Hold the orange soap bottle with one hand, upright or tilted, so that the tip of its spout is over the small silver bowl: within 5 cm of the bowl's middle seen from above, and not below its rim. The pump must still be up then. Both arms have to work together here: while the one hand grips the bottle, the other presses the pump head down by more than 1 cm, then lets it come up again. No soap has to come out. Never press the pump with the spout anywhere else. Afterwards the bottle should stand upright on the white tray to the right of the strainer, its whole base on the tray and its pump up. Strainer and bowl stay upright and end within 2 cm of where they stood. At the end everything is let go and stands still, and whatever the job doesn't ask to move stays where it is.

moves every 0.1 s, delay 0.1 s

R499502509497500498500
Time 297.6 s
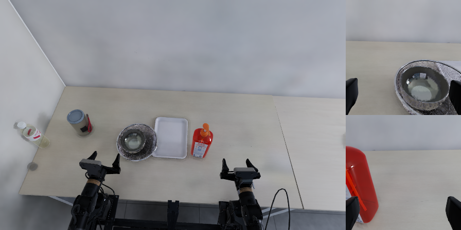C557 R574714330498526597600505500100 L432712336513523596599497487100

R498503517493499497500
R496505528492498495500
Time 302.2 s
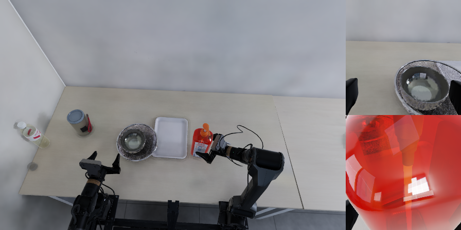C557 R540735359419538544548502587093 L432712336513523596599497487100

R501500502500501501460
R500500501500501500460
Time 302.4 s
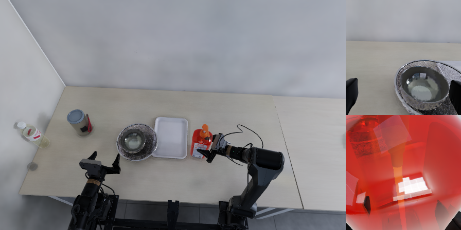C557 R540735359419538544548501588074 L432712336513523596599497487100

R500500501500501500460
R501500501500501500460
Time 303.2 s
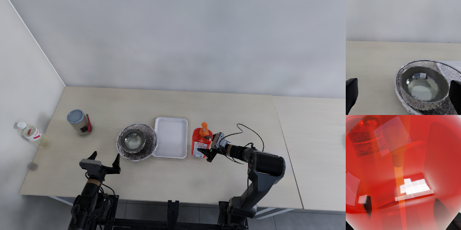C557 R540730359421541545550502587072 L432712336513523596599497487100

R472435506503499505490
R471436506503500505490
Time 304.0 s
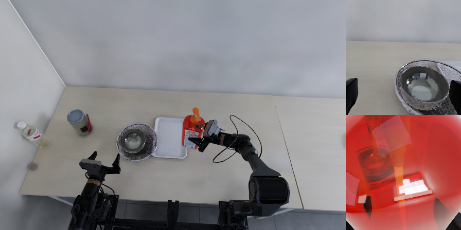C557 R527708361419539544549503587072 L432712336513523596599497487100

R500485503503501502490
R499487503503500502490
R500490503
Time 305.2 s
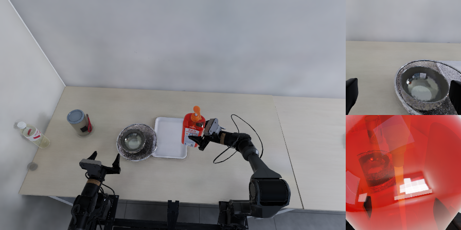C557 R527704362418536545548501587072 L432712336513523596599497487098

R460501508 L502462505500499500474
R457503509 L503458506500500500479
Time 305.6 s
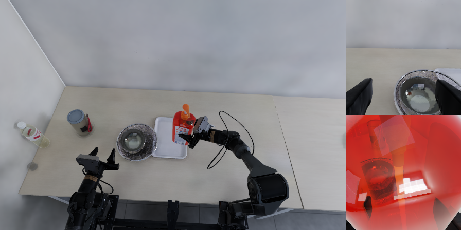C557 R514703364417535544548502588072 L432700337513523597599498487070

R469505509 L503470506498500500482
R465504508 L504468508498501500482
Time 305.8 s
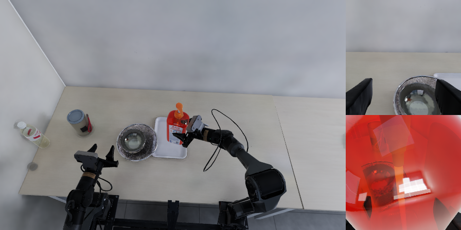C557 R508703366417535544548502588072 L432695338513523596599498487065

R460504510 L504462509498501500491
R468503507501500499490 L504470508
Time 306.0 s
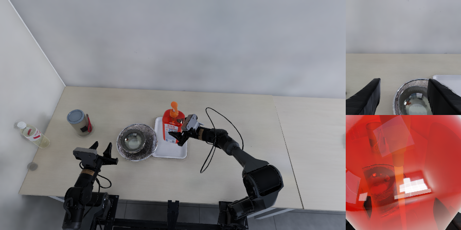C557 R503704367418535544548502588072 L433690339513524596599498487052

R467503507 L504471509498501500483
R464502507 L505469511497501500483
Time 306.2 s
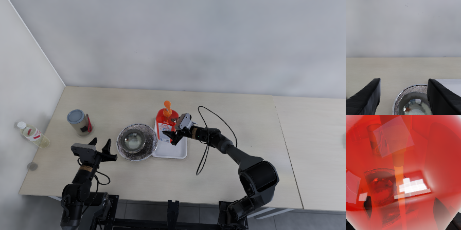C557 R497704368417535544548503588072 L433685340514524596599498486048

R460502509501500498490 L506463512497502500491
R468502506 L505471510
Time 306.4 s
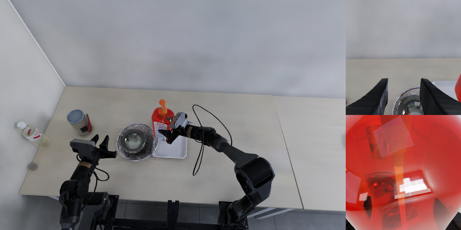C557 R491704370417535544548503588072 L434679342514526596599498486036

R467501505 L506472511498502500484
R463501506501499498490 L506471514498503500484
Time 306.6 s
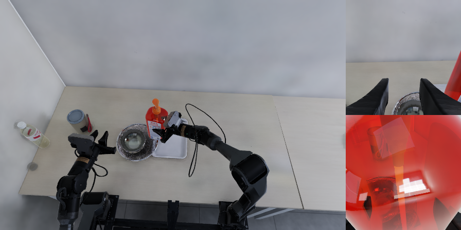C557 R485705371417535544547502588072 L435674343515526595599498485031

R459501508 L507465517498504501492
R467500505 L506472514498503500500
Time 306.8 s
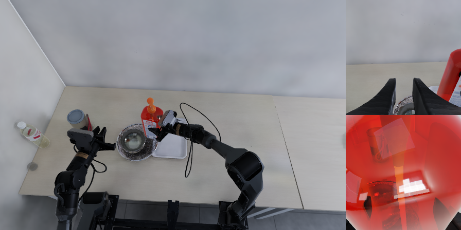C557 R479705373417535544547502588072 L435669345516527595599499483020

R467500504 L508475516497505501490
R464500505 L509475520497507501490
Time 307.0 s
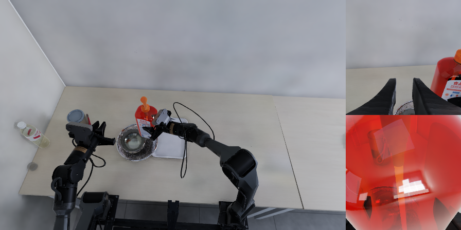C557 R473705374417535543547503588072 L436664348518528594598499482017

R460500507 L510473523497508501495
R467500504502499498490 L509477519498507501500
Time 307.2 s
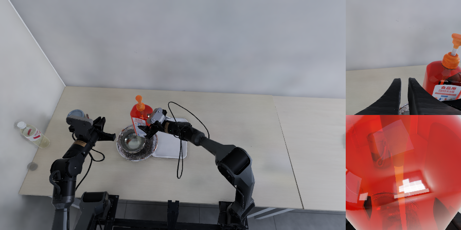C557 R467705376417535543548503588072 L437660351520530593598500479009

R472500503503499498490 L510483519498508500500
R476499504503500498490 L509488518497507500500
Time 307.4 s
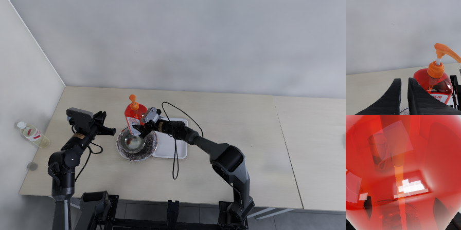C557 R461706376417535543547504588072 L439657354524531592597500475009

R479499505503501498490 L509490518497507501500
R482498504503501498490 L507491515498506500500
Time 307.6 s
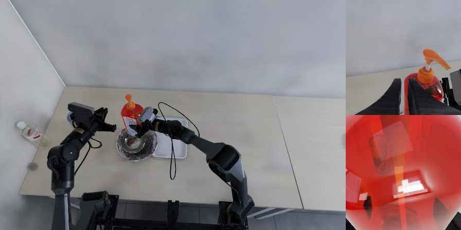C557 R457706377417535543547504588072 L440655357527532591596501471009

R485498503504501498490 L506493513499505500500
R488497502504501498490 L506494510499505500500
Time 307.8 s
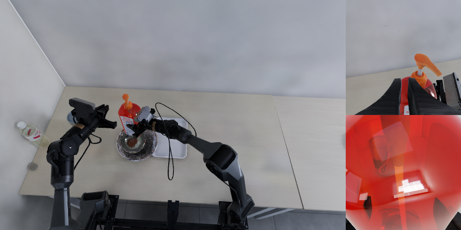C557 R454706378417535543547504588072 L441654359529534589595501469009

R490497502504501498490 L505494509499504500500
R491496503504501499490 L504494509499504500500
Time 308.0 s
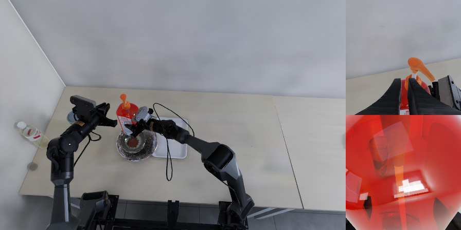C557 R452707378417535543547504588072 L442653360531534589594501466009

R492496503504501499490 L504495509499504500500
R492496503504501498490 L504495508499504500500
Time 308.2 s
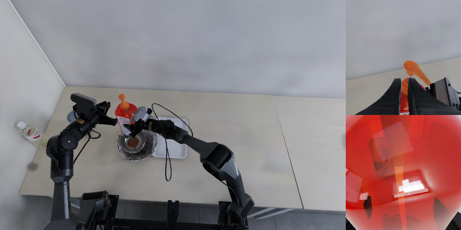C557 R451707378417535543547504588071 L443653362533535588594501465009

R494496503503501498490 L503496506
R496495502503501499490 L502497504
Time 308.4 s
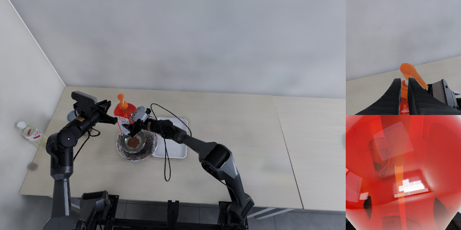C557 R449707379417535543547503588071 L443652363534535587593501463009

R499495501504501499490 L502497503
R500495501504501498490 L502498503
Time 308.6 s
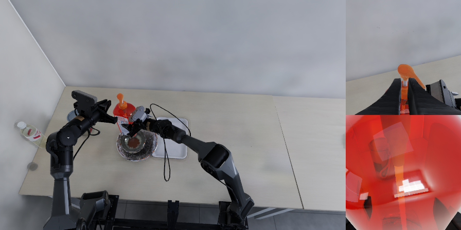C557 R449707379417535543547504588071 L443652363534536587593502463009

R500495501504501498490 L502498502
R501496501504501498490 L501498502
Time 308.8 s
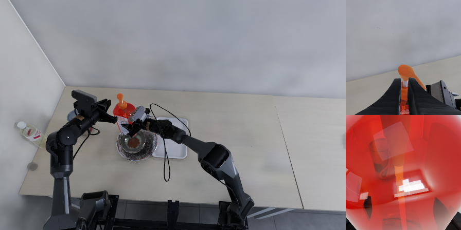C557 R449707379417535543547504588071 L443652363534535587593501463009

R500495501503500499490 L501499501
R500495501
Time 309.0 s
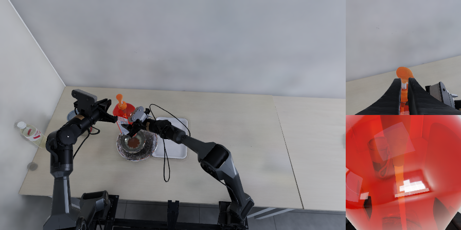C557 R449707379417536544548502588071 L443651363535535587593501462009

R500495501
R501496501
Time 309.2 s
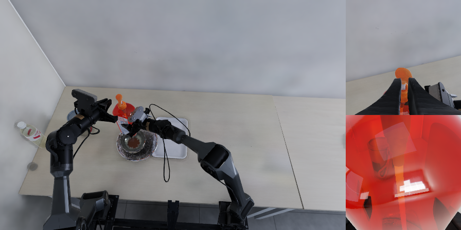C557 R448707379417535544547501588071 L444651363535535587592501462009

R501498501
R501498500
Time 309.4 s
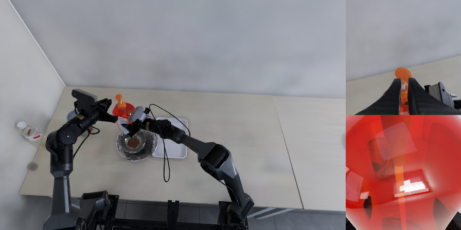C557 R448707379417535544547500588071 L444651363535535587592501462009

hold
hold
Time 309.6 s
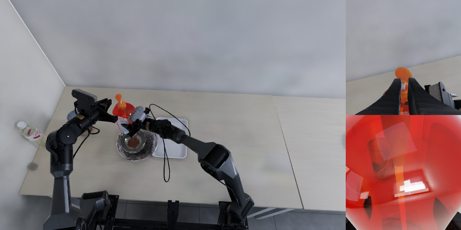C557 R448706379417535544547500588071 L444651363535535587592501462009

hold
hold
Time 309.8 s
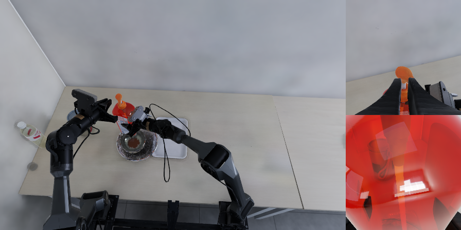C557 R448706379417535544547500588071 L444651363535535587592501462009

hold
L505504513
L509507527
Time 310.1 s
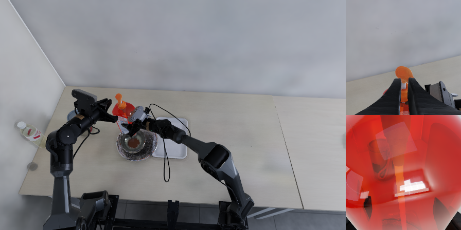C557 R448706379417535544547500588071 L444652364536536586592501462009

L512511538
L510511541
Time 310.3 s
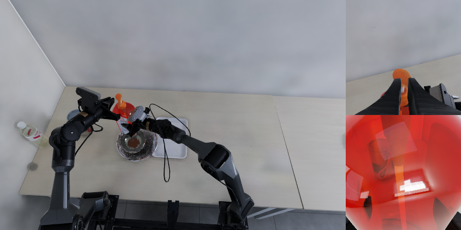C557 R448706379417535544547500588071 L446654368537537585592501460009

L508507532
L504515520
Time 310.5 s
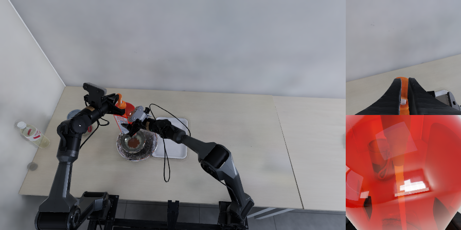C557 R448706379417535544547500588071 L448658375536539585592500461009

L502520511503499500500
L501525507
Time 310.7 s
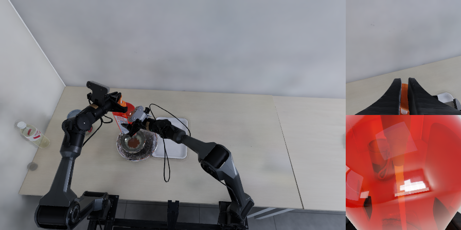C557 R449706379417535544547501588071 L449660378536537586592500462009

L501522503
R498494500 L502524501
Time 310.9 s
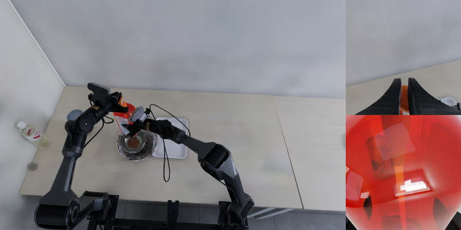C557 R449708379418537544548502588071 L449662380535534587593500462009

R498491499 L502526499
R498490499 L502527498497500501500
